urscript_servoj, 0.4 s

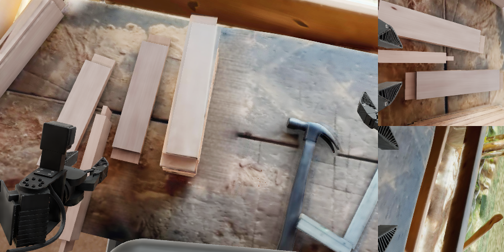R joints 10 -9 -18 -117 8 45 36, 484 -348 158, 80 17 -57, 23 -97 3, 108. L joints 46 47 8 -145 75 49 47, 229 256 122, 46 -3 -89, -6 -100 0, 56. Camera 152 26 922, 23 4 -97, 17 -99 0
servoj([0.1808, -0.1576, -0.3218, -2.0429, 0.1321, 0.7833, 0.6266]) # right
rq_move(0) # right
servoj([0.8103, 0.8181, 0.1337, -2.5263, 1.3050, 0.8552, 0.8248]) # left
rq_move(124) # left

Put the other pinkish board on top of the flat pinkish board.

servoj([1.0697, 0.8048, 0.2262, -2.5809, 1.1415, 0.7485, 0.6927]) # left
